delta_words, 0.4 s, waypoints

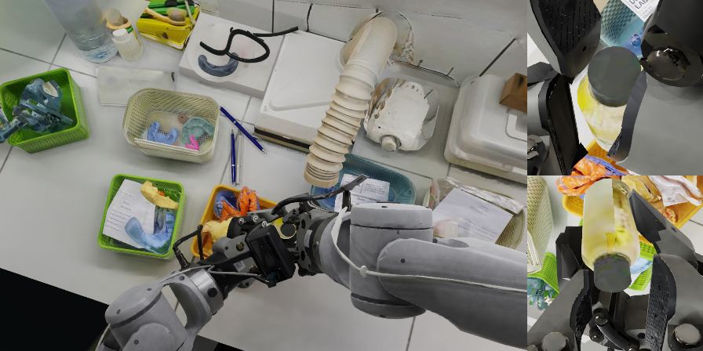R 37 700 102, -34 91 23, -1 25 -97, 29. L 31 739 120, 72 34 61, 47 41 -78, 35. Camera 891, 0 97 26, 100 0 0

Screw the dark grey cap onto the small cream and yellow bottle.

R right 36 up 30 near 5 tipnear 2 ccw 1 tipleft 6 open 1 L left 29 up 3 away 6 tipnear 1 ccw 3 tipright 1 close 35
